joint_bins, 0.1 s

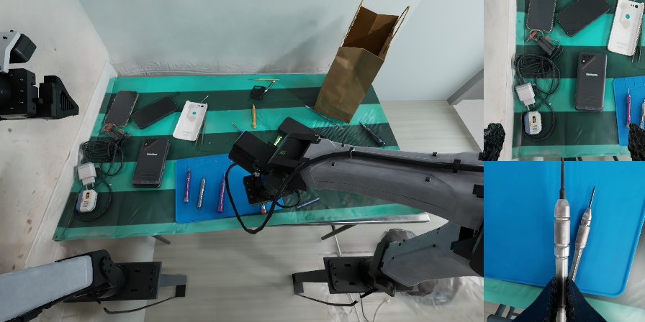R joints 55 96 63 -47 3 41, 194 -48 58, 14 10 -99, 24 -97 -7, 8. L joints 13 78 98 -85 7 10, 273 352 301, 45 -2 -90, 2 -100 3, 93. Camera -5 14 609, 48 -3 -88, -3 -100 1

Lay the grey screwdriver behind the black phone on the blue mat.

130 135 129 128 128 132 0 128 128 128 128 128 128 254
